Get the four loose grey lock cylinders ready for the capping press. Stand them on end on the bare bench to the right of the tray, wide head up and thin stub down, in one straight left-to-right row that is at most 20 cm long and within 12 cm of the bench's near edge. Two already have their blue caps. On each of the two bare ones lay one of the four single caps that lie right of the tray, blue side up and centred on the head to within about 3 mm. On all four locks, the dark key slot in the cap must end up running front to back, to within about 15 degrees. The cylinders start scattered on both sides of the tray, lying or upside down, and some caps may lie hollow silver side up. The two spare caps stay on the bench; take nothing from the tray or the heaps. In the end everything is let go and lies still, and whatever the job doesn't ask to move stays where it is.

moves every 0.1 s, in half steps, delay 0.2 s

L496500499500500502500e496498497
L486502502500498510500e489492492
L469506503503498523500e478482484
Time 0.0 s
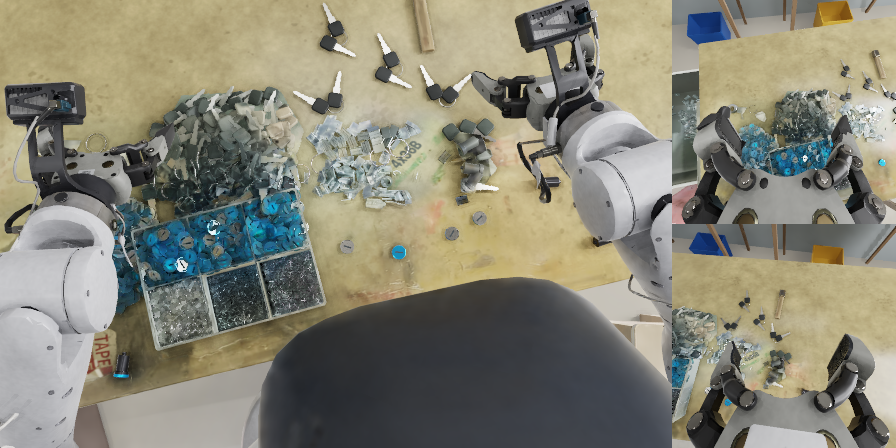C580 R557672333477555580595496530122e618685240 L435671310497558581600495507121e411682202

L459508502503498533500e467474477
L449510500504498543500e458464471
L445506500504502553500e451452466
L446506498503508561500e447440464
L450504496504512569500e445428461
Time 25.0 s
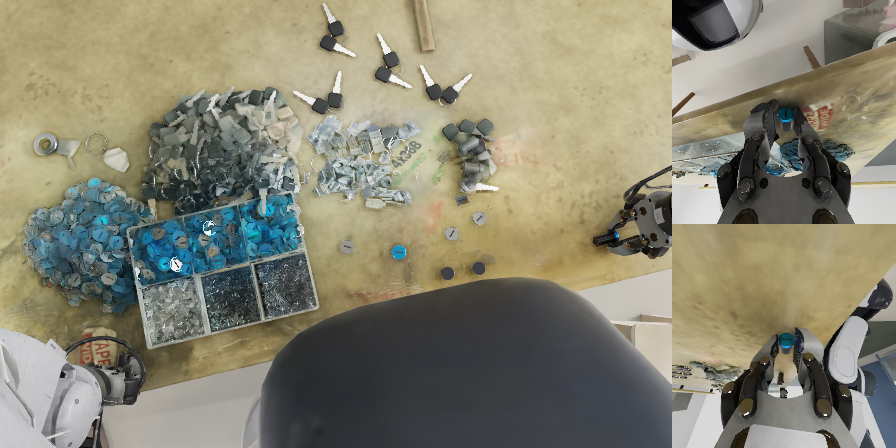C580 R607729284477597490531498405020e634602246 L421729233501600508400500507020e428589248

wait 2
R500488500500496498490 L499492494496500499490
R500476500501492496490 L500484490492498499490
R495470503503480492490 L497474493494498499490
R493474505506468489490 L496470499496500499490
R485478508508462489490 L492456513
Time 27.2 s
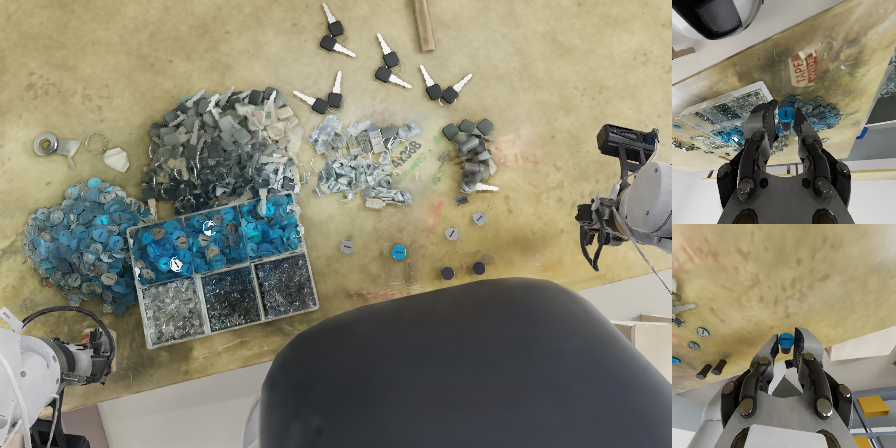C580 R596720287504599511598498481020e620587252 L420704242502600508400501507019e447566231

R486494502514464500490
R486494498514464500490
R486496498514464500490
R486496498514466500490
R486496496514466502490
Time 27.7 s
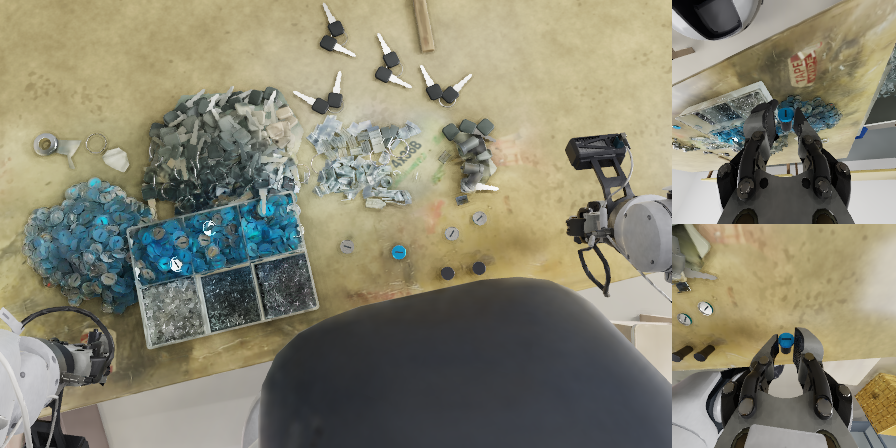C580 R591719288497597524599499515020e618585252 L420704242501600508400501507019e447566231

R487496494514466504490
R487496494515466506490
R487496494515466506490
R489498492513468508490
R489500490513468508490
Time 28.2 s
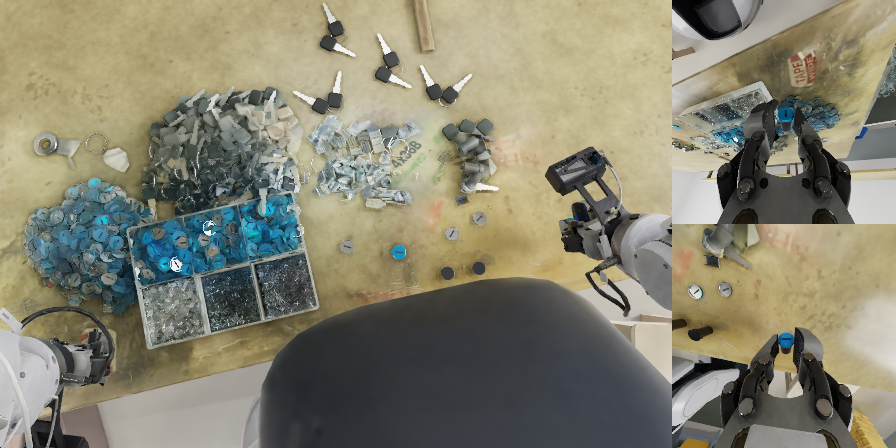C580 R587718288483592535589499546020e616584252 L420704242501600508400501507019e447566231

R491500491515468510490
R490500488514468512490
R492500489514470512490
R490500488514470514490
R490500488512470516490
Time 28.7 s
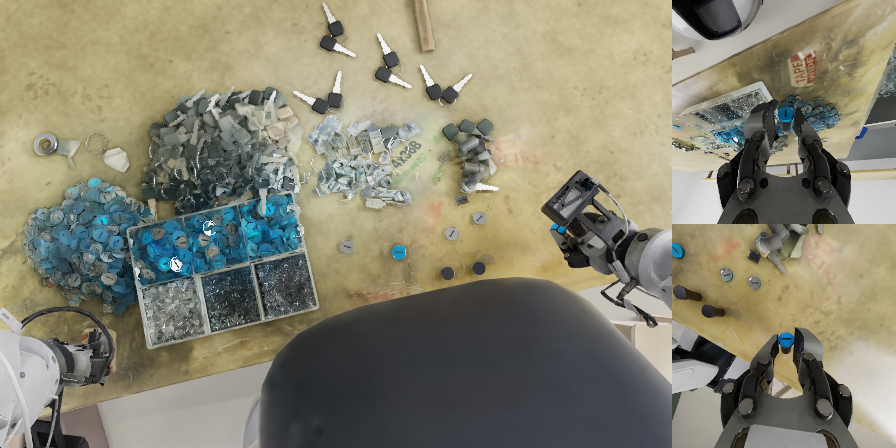C580 R582718286462584539570499572020e618586253 L420704242501600508400501507019e447566231

R490500488511472518490
R489500490511472518490
R488502488509470520490
R487502490509470520490e531538499
R485500492509470522490e533542499
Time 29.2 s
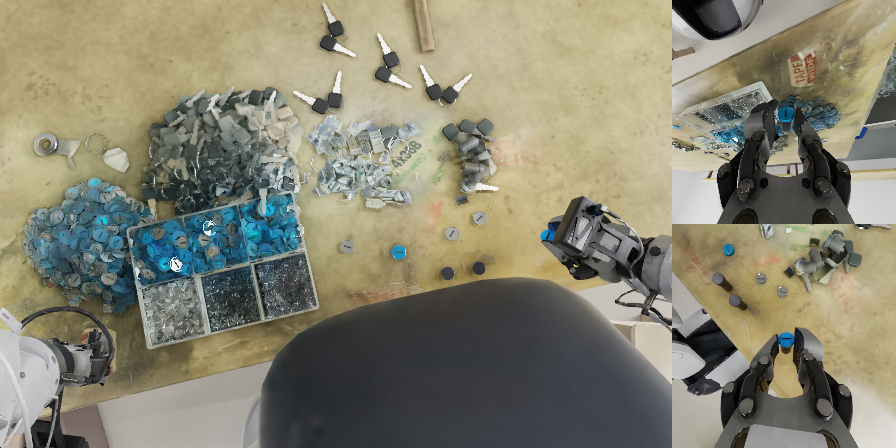C580 R577717283438572533546499589020e622592254 L420704242501600508400501507019e447566231

R483498493509472524490
R483500491507472523490
R483500491505472523490
R483500493505470523490
R483502493503470523490
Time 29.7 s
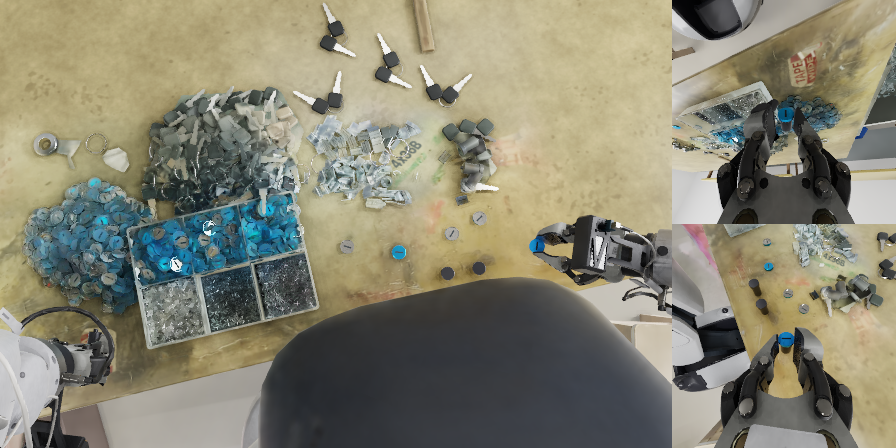C580 R572716279418555517520500598019e629603255 L420704242501600508400501507019e447566231

R483504493502472525490
R483506493500472524490
R483510491498470524490
R487516494497474520490
R491522495496480514490
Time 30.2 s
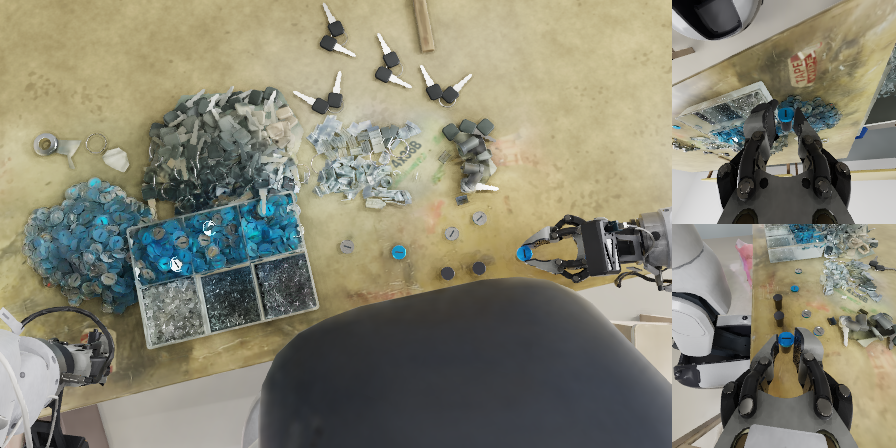C580 R567716276407535492491500600019e633617258 L420704242501600508400501507019e447566231

R495518495497486508490
R496516497499492504490e499526504
R498514500e505522495
R499514504
R500514502
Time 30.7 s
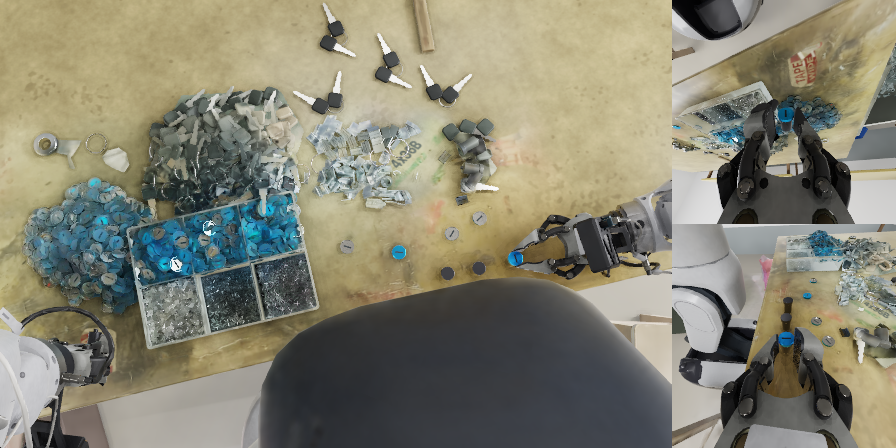C580 R565720275406525479478500598019e630628263 L420704242501600508400501507019e447566231

R500510502
R498504502500498500520
R498502502500498500520
R497500504502500500517e505506495
Re505504493
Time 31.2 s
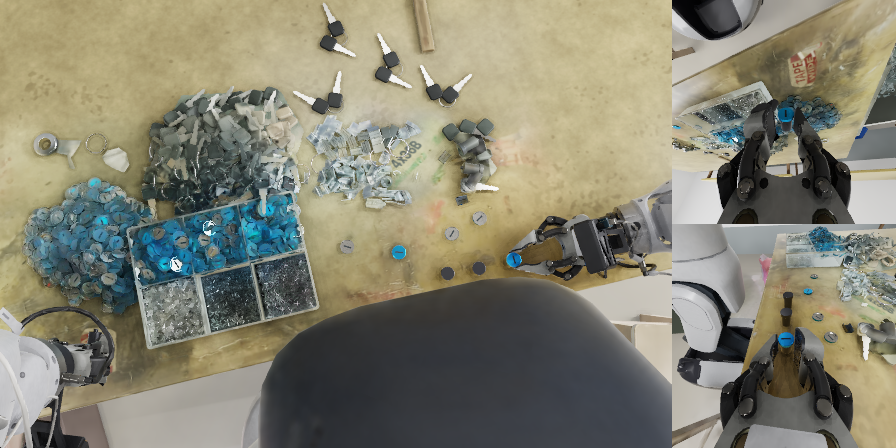C580 R566722274406526478478501598028e630631264 L420704242501600508400501507019e447566231

hold
hold
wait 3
L500498502502496500490e498498498
L497496506504490499490e491496491
L495494509507484495490e477492480
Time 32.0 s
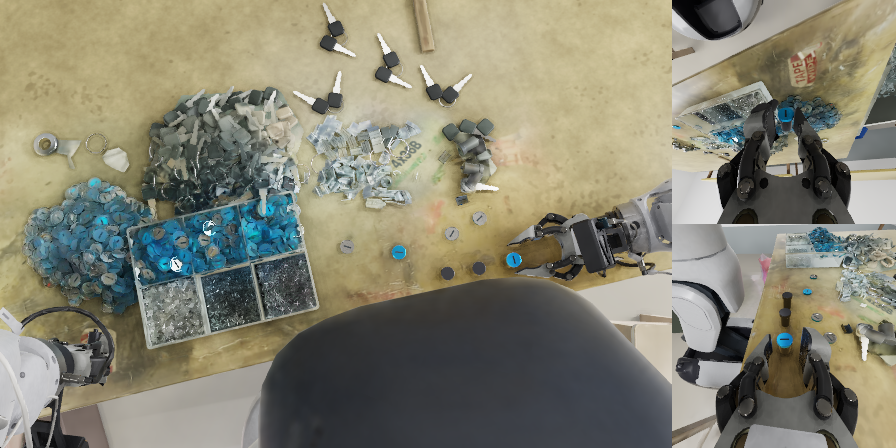C580 R565722275406526479478500598038e630631263 L419704242501600508400501507019e447566230

L494490513512474490490e464490468
L491486519516466486490e454490459
L489486521519458483490e443490447
L490486525522452477490e433494437
L494486525525448471490e426500428
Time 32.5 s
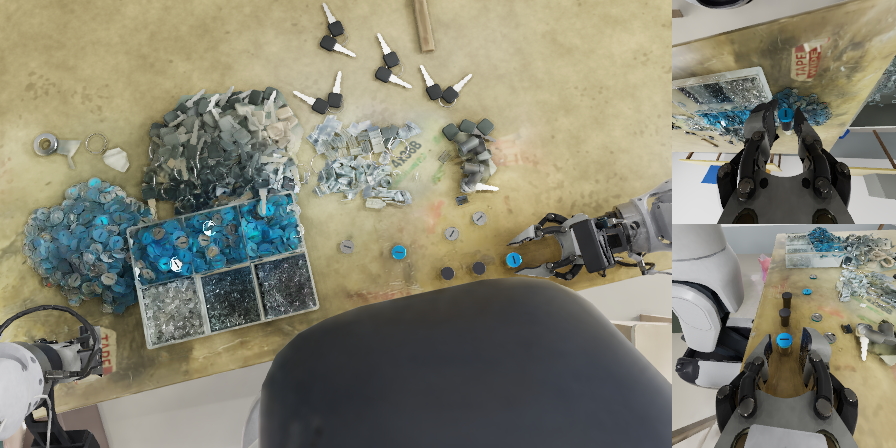C580 R565722275406526479478500598038e630631263 L418702245506598518401509486019e439564223

L496486528526446465490e421510419
L502488529524442459490e416520412
L505490531525440453490e415534410
L515494533526442447490e413548408
L523498534525442443490e413566410
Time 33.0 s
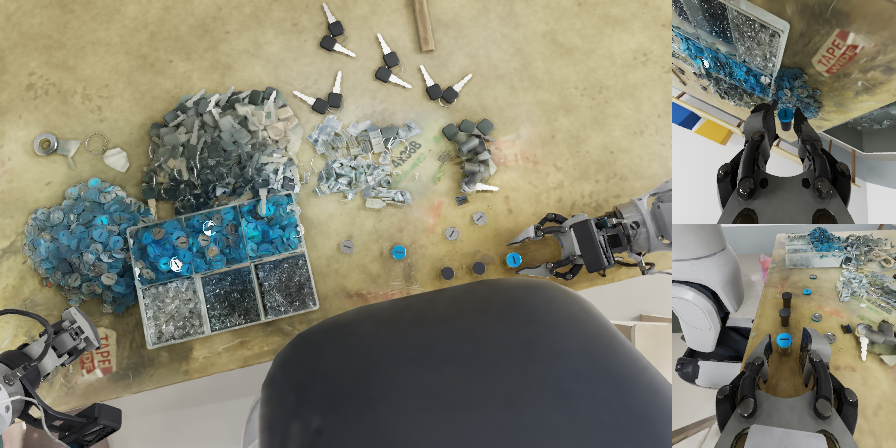C580 R565722275406526479478500598038e630631263 L418698252521586547431547445019e418569202

L532500539524444437490e416582414
L544502543522450433490e420598425
L556504547521454428490e427612438
L567504549517460426490e434624453
L579504551514466425490e444632471
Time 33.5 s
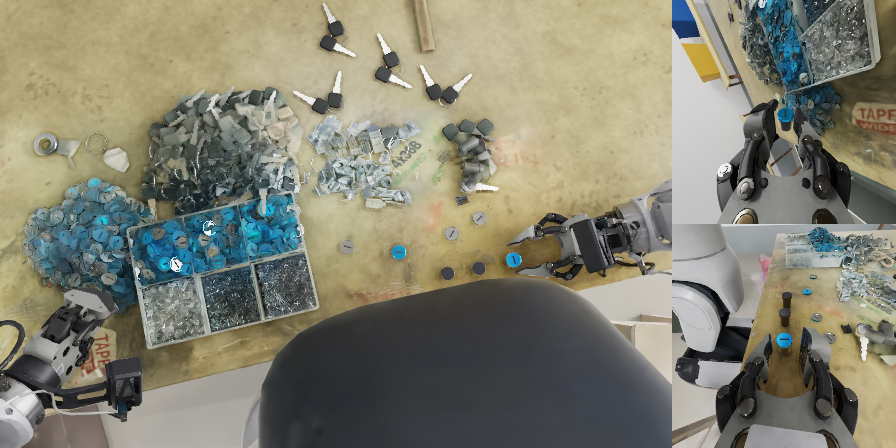C580 R565722275406526479478500598038e630631263 L425698261532560573491579439019e400586184

L591500554510472425490e453636491
L605498553508478424490e464638513
L616496550505484428490e475638533
L629496544498492431490e486632550
L636490539496500437490e498620566
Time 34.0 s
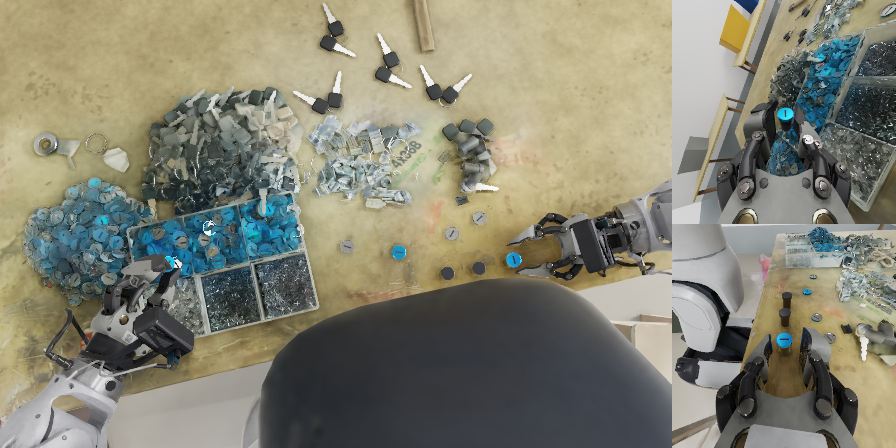C580 R565722275406526479478500598038e630631263 L448699274539528587558566453019e387618181

L641486530495506443490e508608580
L643484520493510450490e518594592
L644486508491516456490e526580597
L642486496489520464490e533566600
L634486486488520472490e539550601
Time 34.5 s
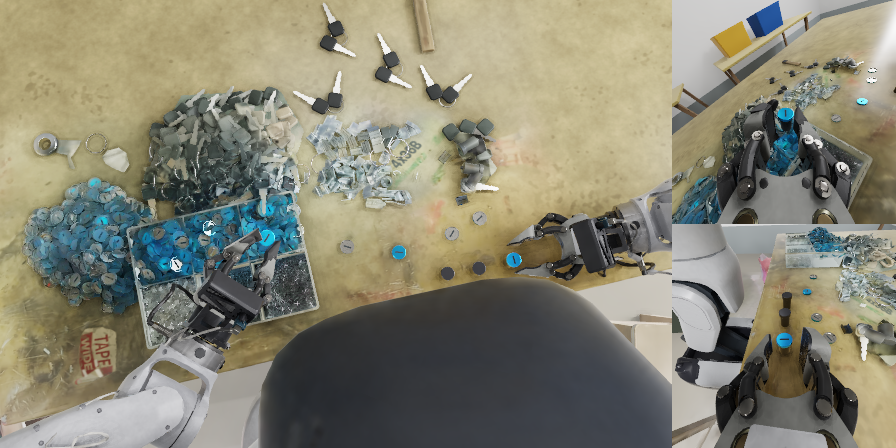C580 R565722275406526479478500598038e630631263 L482696281550510586582525449019e388646199

L625488477489522478490e544538598
L616492471491524482490e546526594
L600498469492522489490e547516586
L586500467493520493490e545508576
L572502465494518497490e543502565
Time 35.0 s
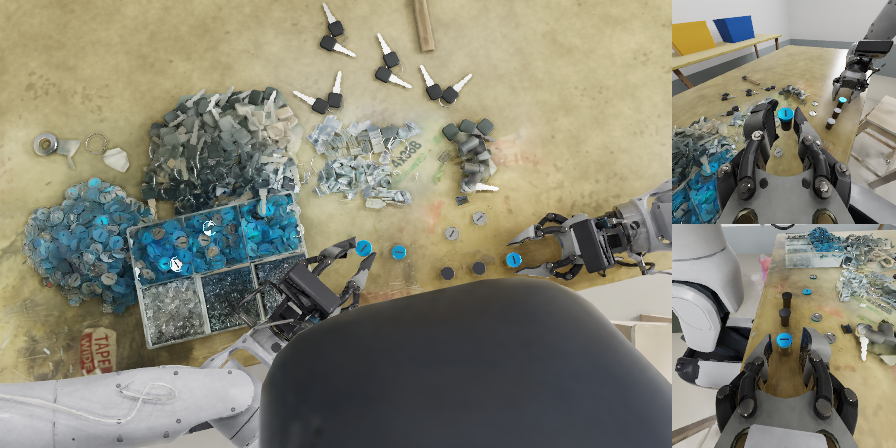C580 R565722275406526479478500598038e630631263 L514694276566506575575502433019e398657222

L557504468496516499490e537498552
L544504474496514499490e530496541
L531504483496510499490e524496530
L520502489e515498519
L509502495e507500507
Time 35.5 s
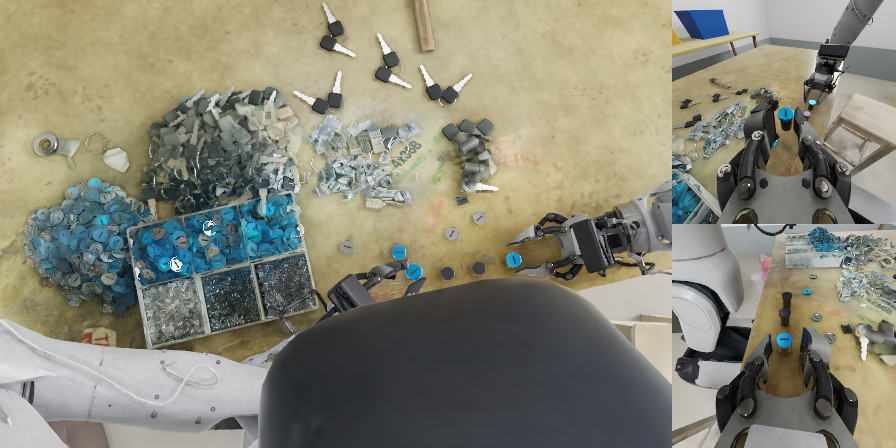C580 R565722275406526479478500598038e630631263 L529695269576507565565497424019e407658236

hold
hold
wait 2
L502516498
L502534498
L500558498
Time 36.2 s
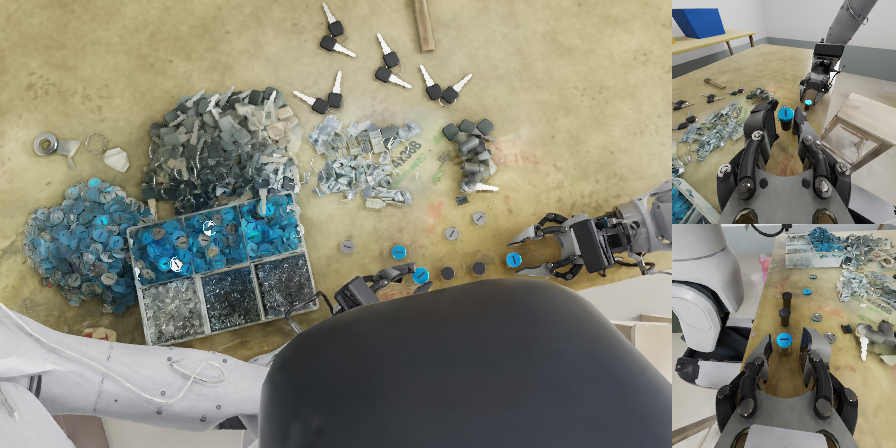C580 R565722275406526479478500598038e630631263 L530696268577507563564496423019e409658238

L500570498
L500570498
L500544498e505528479
L500534498e501526478
L497534504
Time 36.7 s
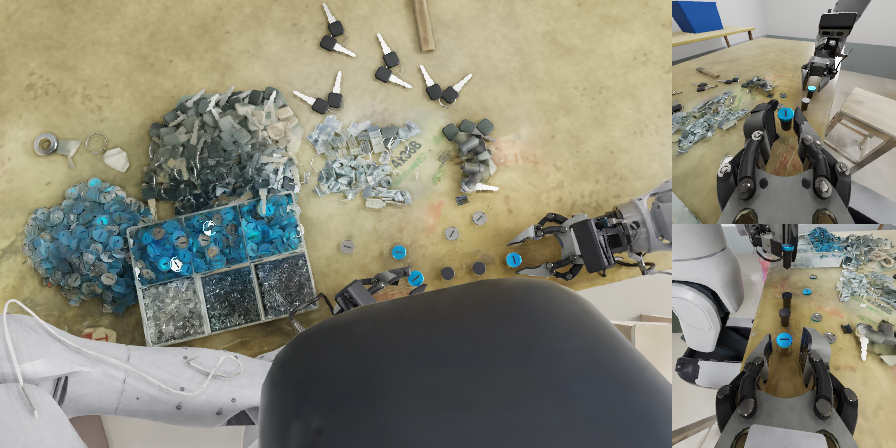C580 R565722275406526479478500598038e630631263 L530710267577508563563496423019e412665236

L497534504
L502524502
L502518502
L502516502
L502514500
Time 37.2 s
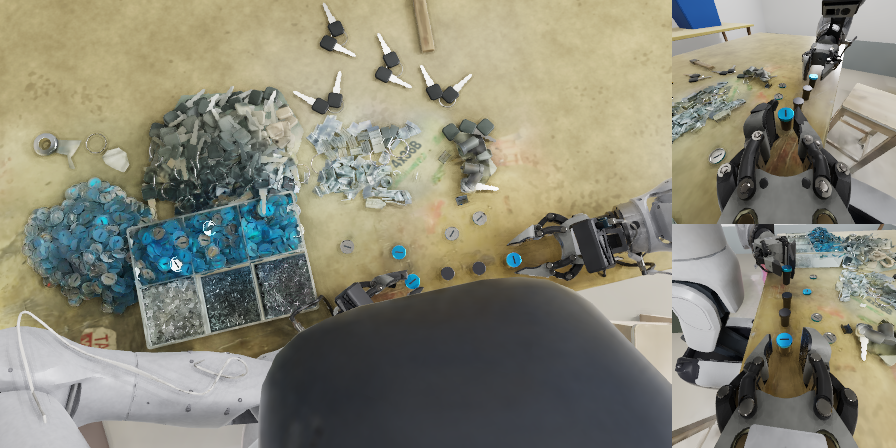C580 R565722275406526479478500598038e630631263 L530717267577508563564496423019e413669233

L500512500
L500512502
L502512502
L502506502e498510488
L502500502500500500520e496508487
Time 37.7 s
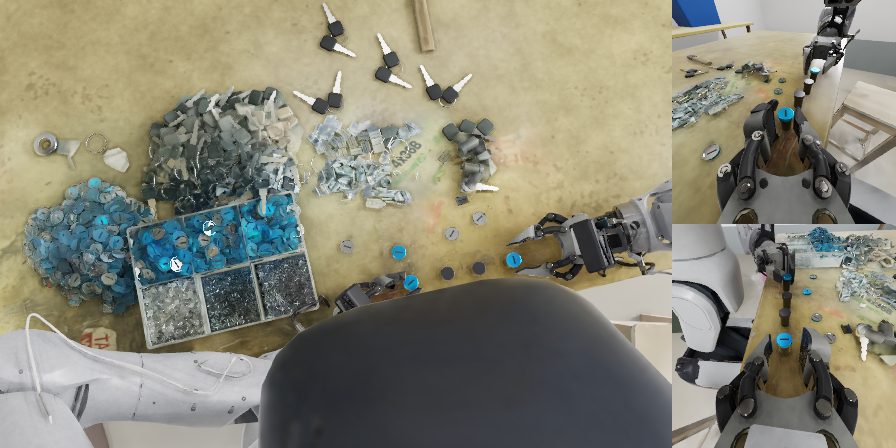C580 R565722275406526479478500598038e630631263 L530721267577508563564496423019e414671232

L497500504500498500520
L498500502500500500516
hold
hold
hold
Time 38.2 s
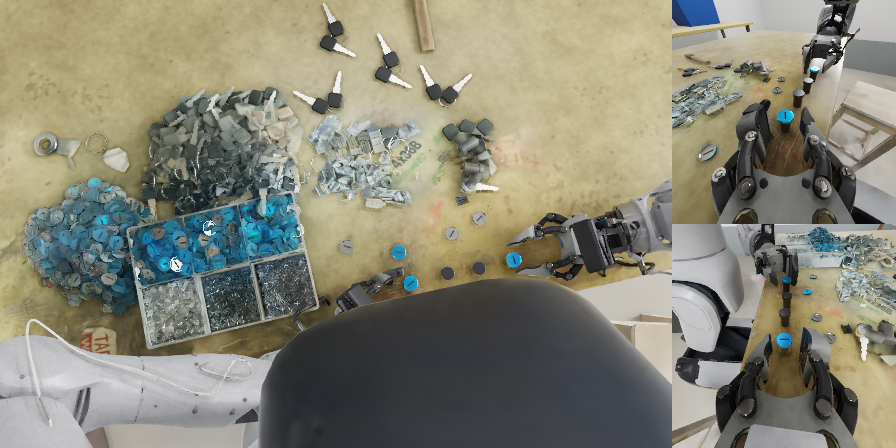C580 R565722275406526479478500598038e630631263 L531722267577508563563496423037e414672230

hold
L493484495
L485468490
L470444495495500507500
L457426505488500514500
L445432504490500513500
L436458496492500511500
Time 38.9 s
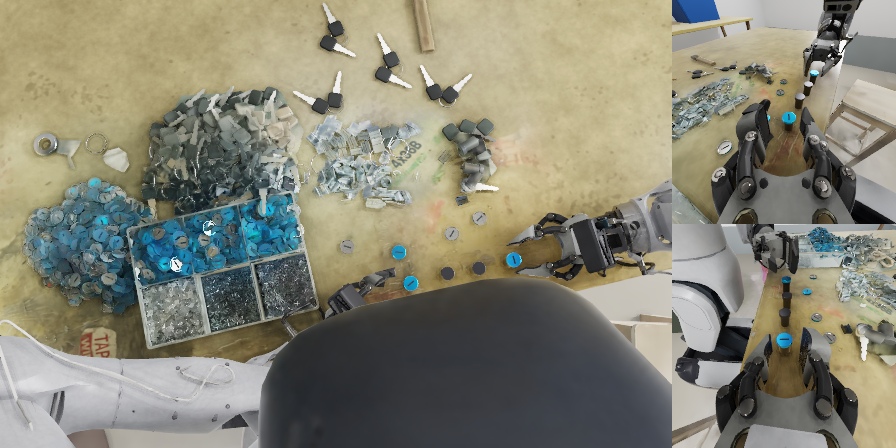C580 R565722275406526479478500598038e630631263 L526714267577513563564496423038e408666230

L431478489490498513500
L454482495495498509500
L454484495497500506500
L438484495495500503500
L426484497495498505500
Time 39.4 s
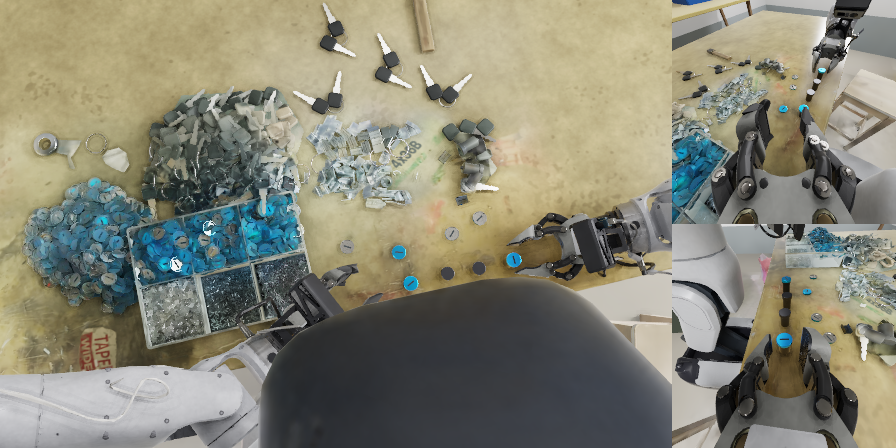C580 R565722275406526479478500598038e630631263 L512705266575524562564497423038e395648223

L450488498
L449488500
L438486499
L429486503
L449490504
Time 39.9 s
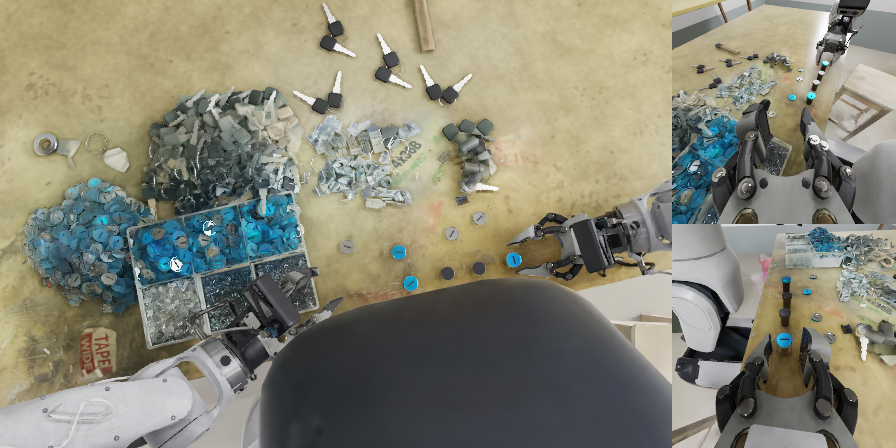C580 R565722275406526479478500598038e630631263 L496701264575528560564496423038e387637207

L459492504502498498500
L464494500
L463498502
L471496502
L475496502502500498500
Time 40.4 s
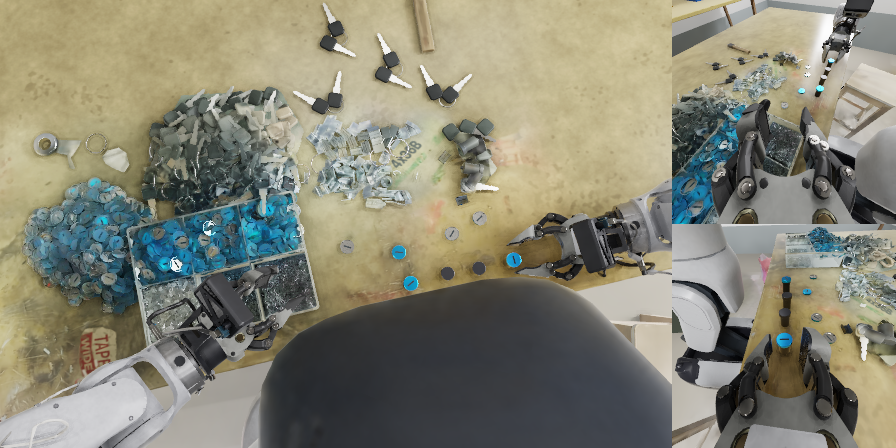C580 R565722275406526479478500598038e630631263 L486699265575527561564497423038e385631194

L481498503
L483500504
L486498502
L486496502
L486496502
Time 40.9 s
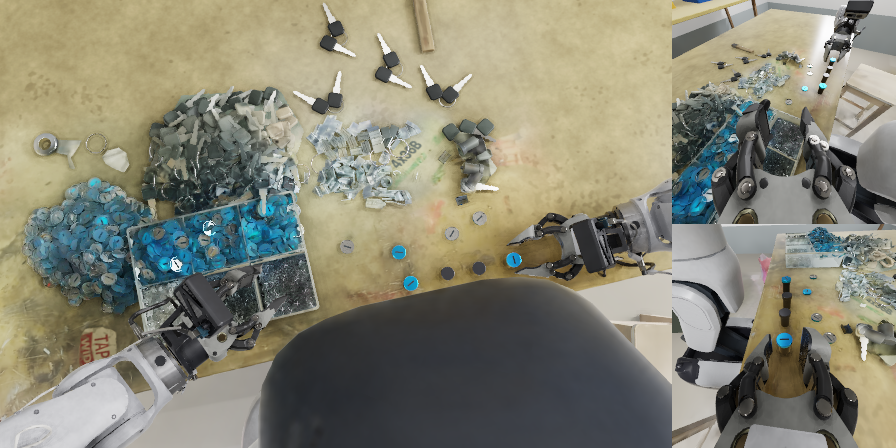C580 R565722275406526479478500598038e630631263 L481698265575526561564496423038e385629188

L488498502
L493500503
hold
hold
hold
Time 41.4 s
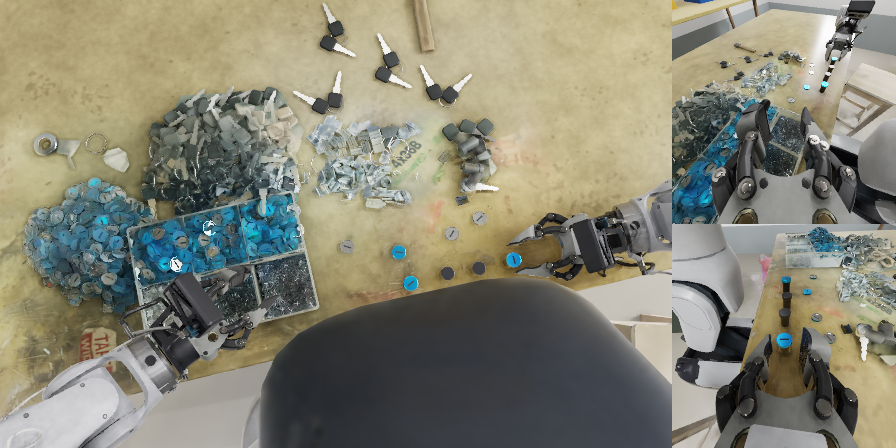C580 R565722275406526479478500598038e631630262 L478698265575526561564497423038e385629186

R508486501500500498500
R518472503501500494500
R504468503505500481500
R486470502509500469500
R466468499513500468500
R456474497513500466500e501426470
R451480490510498463500e486428484
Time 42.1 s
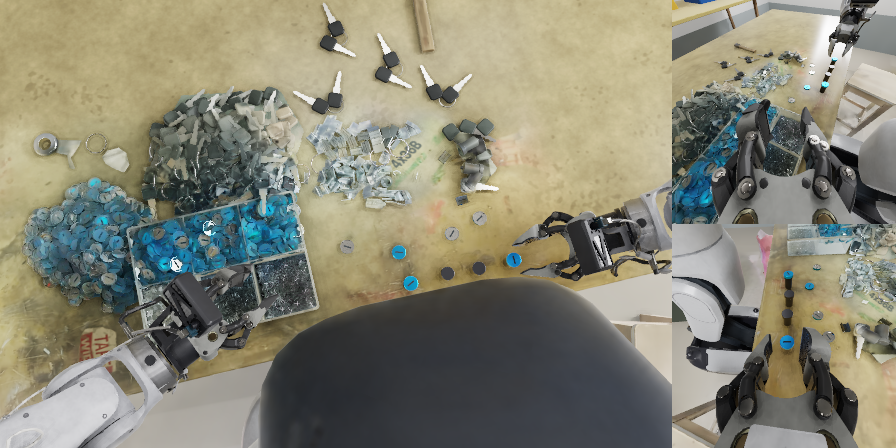C580 R566718274412543480478501597038e634619257 L478698265575526561564497423038e385629186

R449482488512498463500
R450486484512496463500
R450488482510496463500
R450488484510496463500
R450490482510496463500
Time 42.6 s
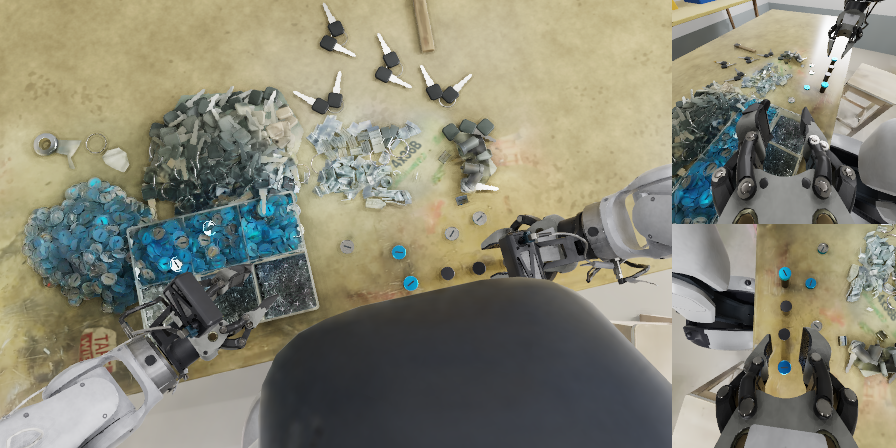C580 R553715272435574487479499598038e627601256 L478698265575526561564497423038e385629186

R450492482510496461500
R450492480508494461500
R451494478508494461500
R450496480510494463500
R468498483505494479500
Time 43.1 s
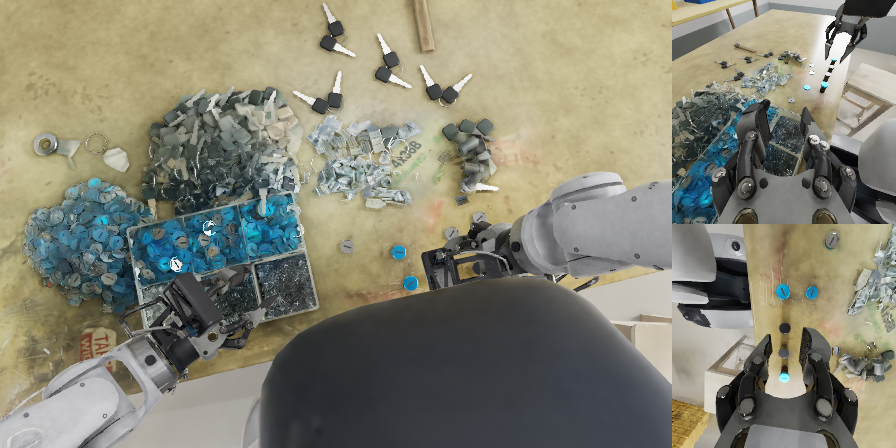C580 R543713270461592493479498598038e611590263 L478698265575526561564497423038e385629186

R472498486505494481500
R473500490506498475500
R467500491506496477500
R481500495504496486500
R484502498504496488500
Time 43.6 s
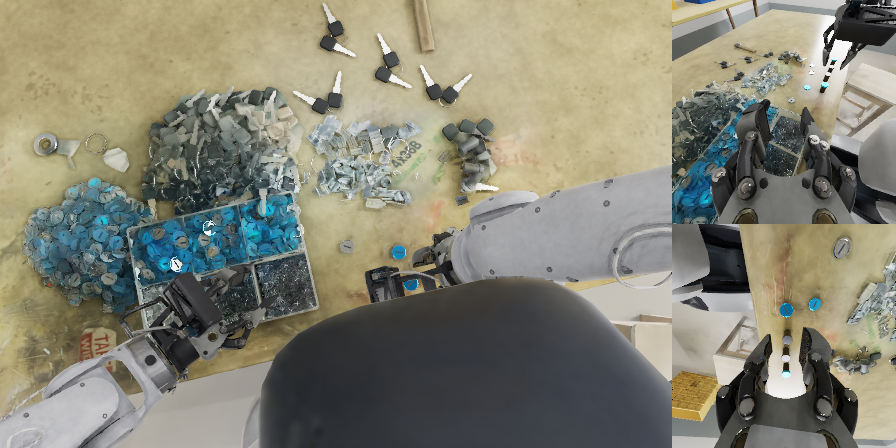C580 R534712267486599498478498597038e589584269 L478698265575526561564497423038e385629186

R486504498504500486500e462506510
R483504495504498488500e460506510
R485504494502498488500
R490502498501500492500
R492506499501500496500
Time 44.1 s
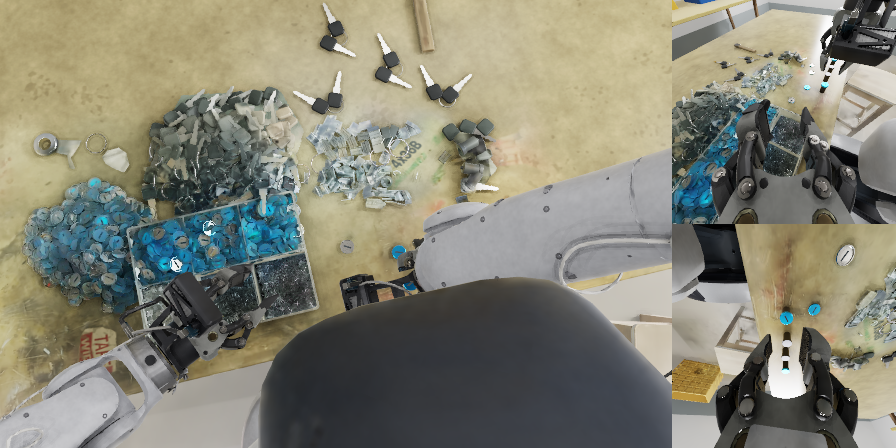C580 R531712266495600501476498597038e580584270 L478698265575526561564497423038e385629186

R496512499501500494500
R496512497
R496508497
hold
hold
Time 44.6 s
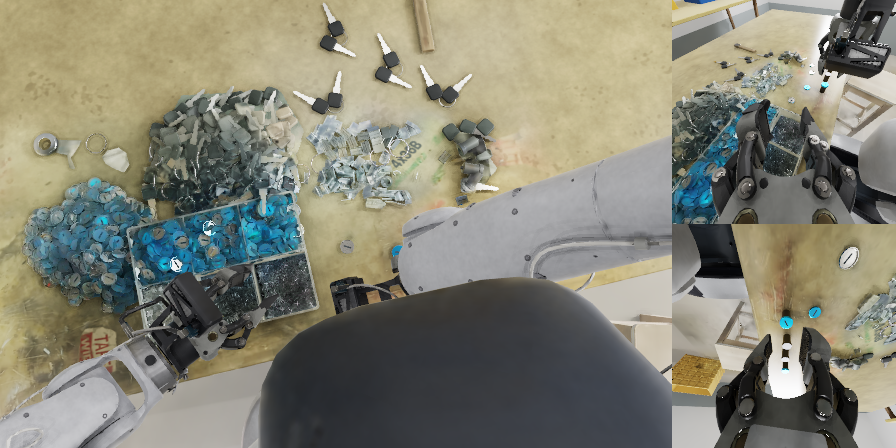C580 R530714266500600502476498597038e574586271 L478698265575526561564497423038e385629186

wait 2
R498510502
R498522502
R500528500
R502526498
R502522498
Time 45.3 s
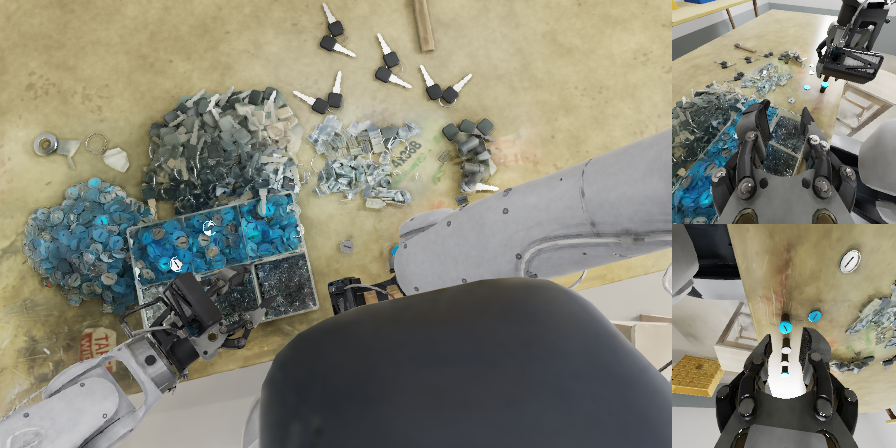C580 R529717266500600502476498597038e572587273 L478698265575526561564497423038e385629186

R502518500
R502516500
R502512500
R502512500
R502514500
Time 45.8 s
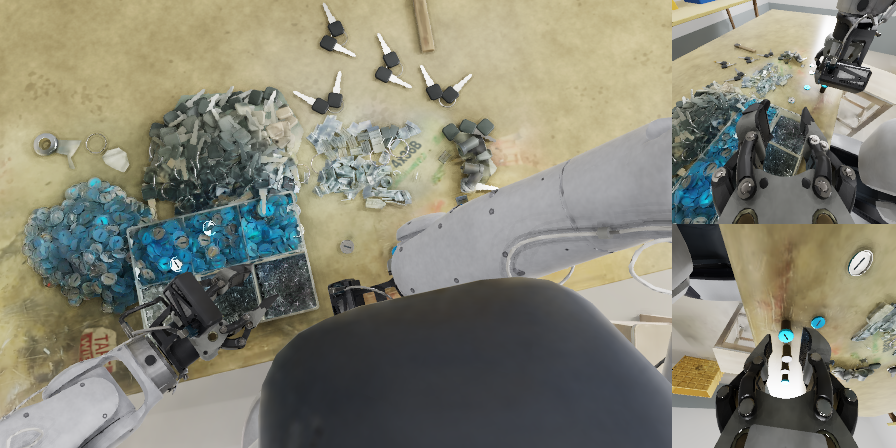C580 R529721266500600502476498597038e570591275 L478698265575526561564497423038e385629186

R502510500
R502506500500500498463
R502504502500500498463
R502502500500500500475
R502502500500500500482
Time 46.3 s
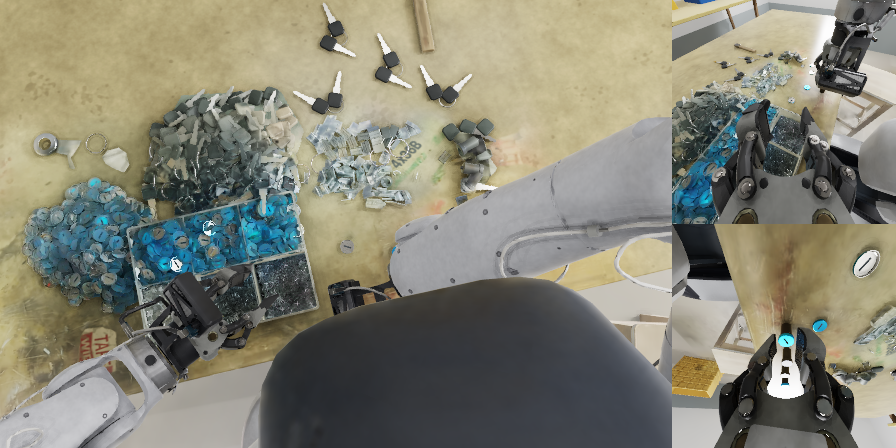C580 R529723266500600502476498597023e568592276 L478698265575526561564497423038e385629186

R502502500500500500482
R502502500500500500482
R502498500
R502496500
R502496500500468500490
R502498500500436500490
R502498500502426498490
R504498501502426498490
R502500500500426500490e495494495
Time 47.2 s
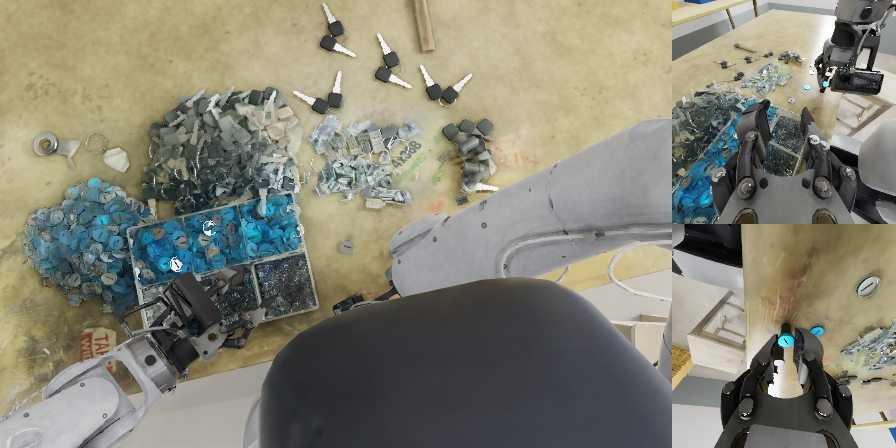C580 R529723266499600502448498585020e567591275 L478698265575526561564497423038e385629186

R504500503500428498490e500498500
R502500500500428500490
R500498500500428500490
R502500500500460498490
R502504500500490500490
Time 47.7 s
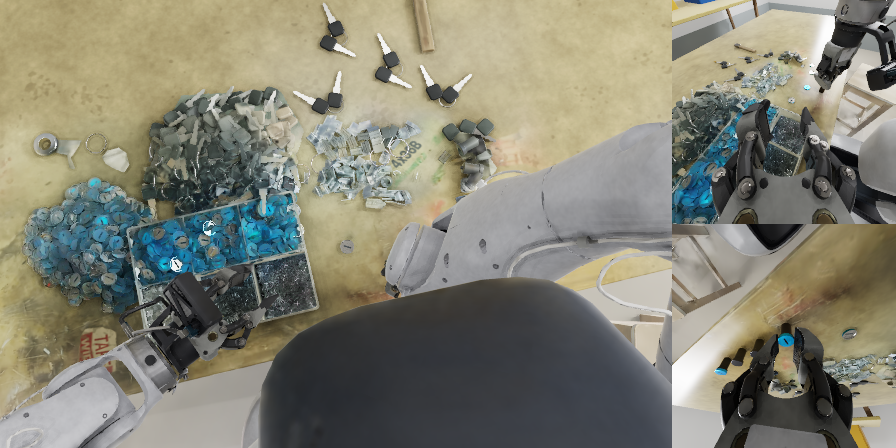C580 R528723267498600501405497532020e565589273 L478698265575525561564497423038e385629186

R502504500500498500518
R502502500500500500518
R502502500500500500515
hold
hold
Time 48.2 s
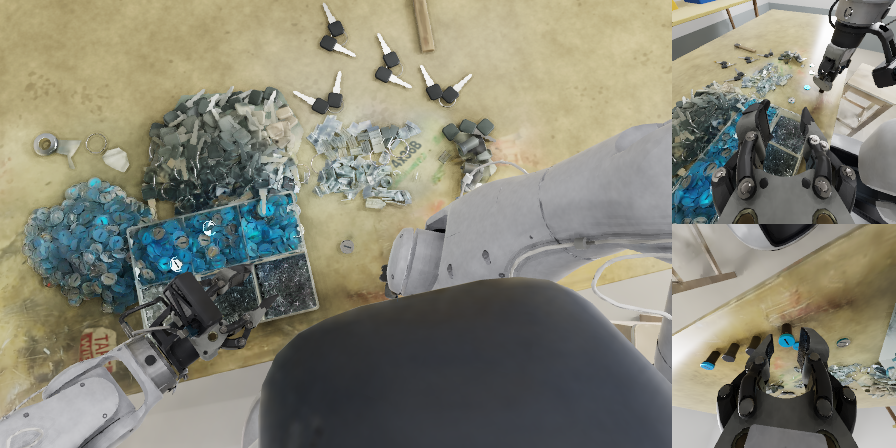C580 R529724267498600501402498521035e564589273 L478698265575526561564497423038e385629186

hold
R499480506500500500506
R496462512500500500506
R490470529
R488488539
R490498539
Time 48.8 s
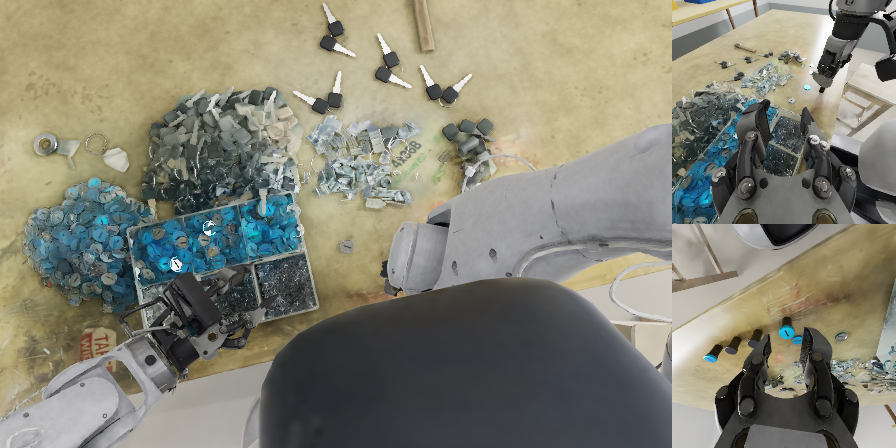C580 R528719269498600501402498520041e566587272 L478698265575525561564497423038e385629186

R493500531
R494500523
R495500519
R496500516
R496500514
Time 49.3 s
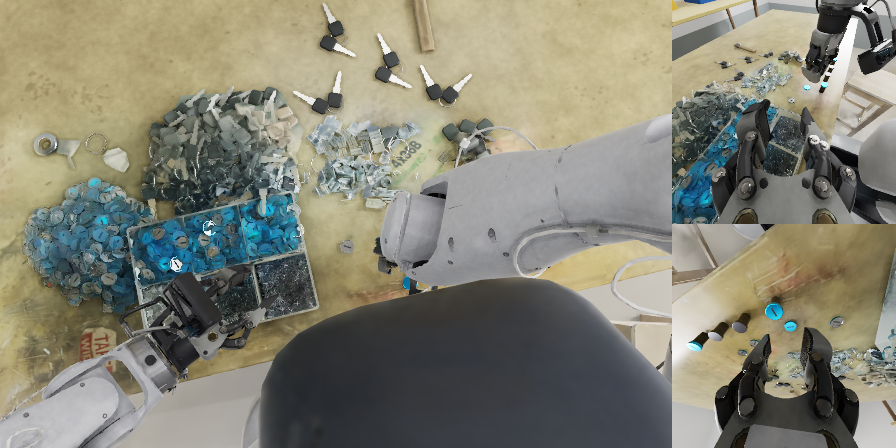C580 R526719276498600501402498520041e567587272 L478698265575525561564497423038e385629186

R498500514
R498500514
R498500514
R499500508
hold
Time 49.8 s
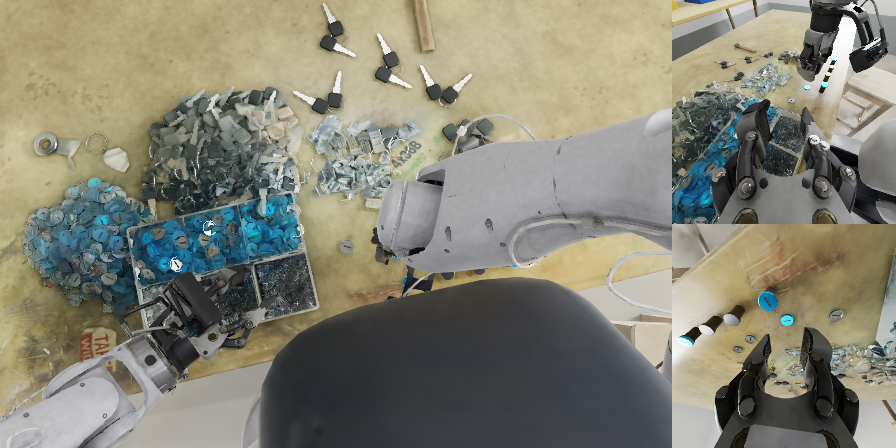C580 R526719279498600501402498521041e567588272 L478698265575525561564497423038e385629186

hold
hold
R500514500
R498526498
R500532498
R500528498
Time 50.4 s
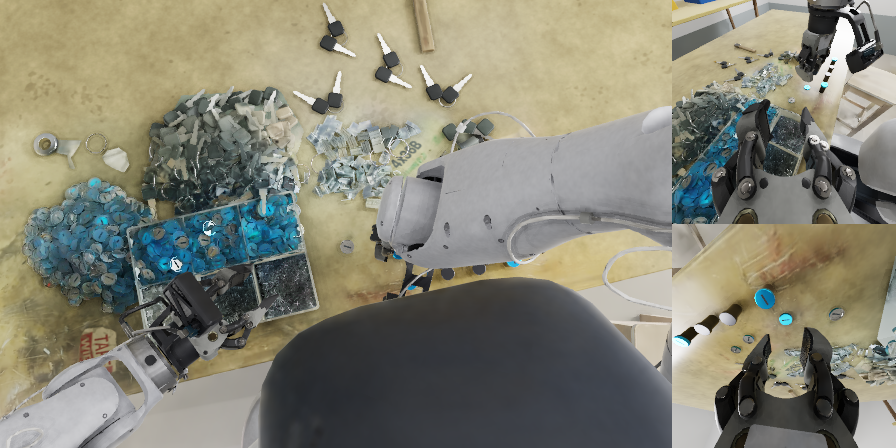C580 R525721280498600501402497521041e567589273 L478698265575525561564497423038e385629186

R500524498
R500520498
R500518500
R500514500
R500512500
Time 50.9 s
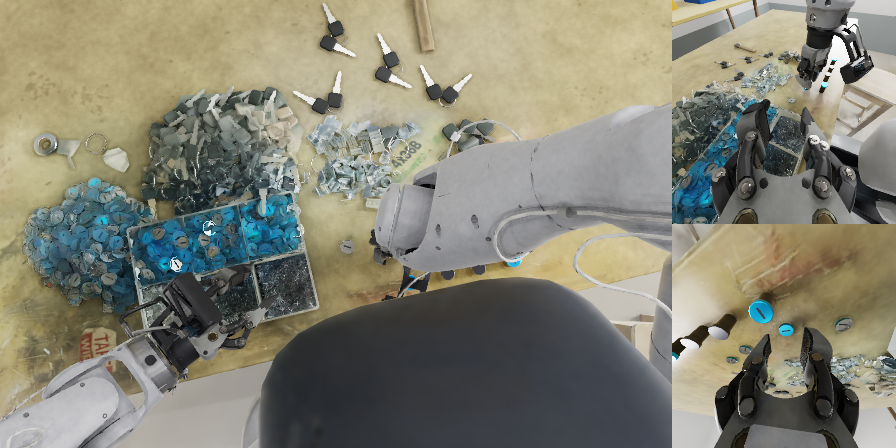C580 R525727280498600501402498521041e564594276 L478698265575525561564497423038e385629186

R500514502
R500512502
R500508500500500500460
R500504500500500500460
R500502502502500500473
